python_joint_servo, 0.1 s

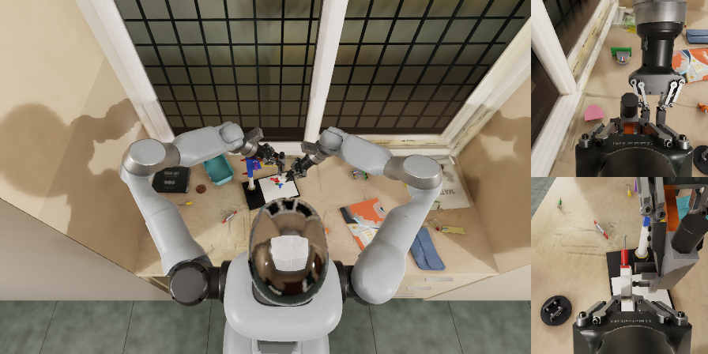R joints 24 56 -83 78 50 -11 -53, 508 -42 163, -9 56 -82, 99 15 0, 16. L joints 140 58 -79 -83 -83 11 34, 553 -24 235, 12 -68 -73, -99 -15 -1, 25. Camera -151 26 1309, 50 2 -86, 0 -100 -2
right.servo_j([0.425, 0.971, -1.456, 1.357, 0.870, -0.196, -0.934])
right.gripper.move(0.016)
left.servo_j([2.445, 1.011, -1.371, -1.453, -1.446, 0.188, 0.587])
left.gripper.move(0.025)

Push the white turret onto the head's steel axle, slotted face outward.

right.servo_j([0.424, 0.979, -1.457, 1.345, 0.868, -0.192, -0.938])
right.gripper.move(0.000)
left.gripper.move(0.000)
